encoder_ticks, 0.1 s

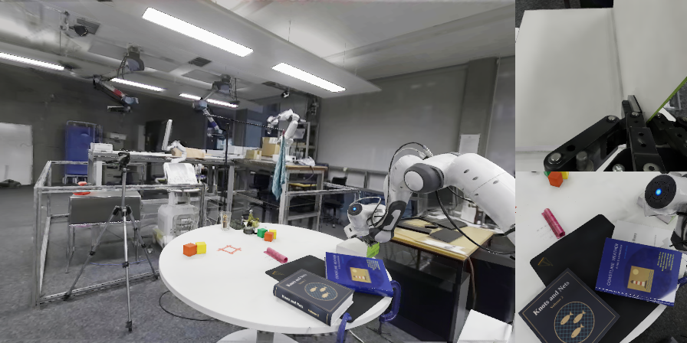R joints -8 50 -25 -94 -58 152 -65, 620 -442 98, 6 -75 -66, -100 -6 -2, 4. Camera 68 939 549, 73 -67 -7, -67 -74 8
1961,2614,1762,977,1392,3773,1311,4

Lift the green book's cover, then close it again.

1978,2564,1717,873,1336,3805,1361,0
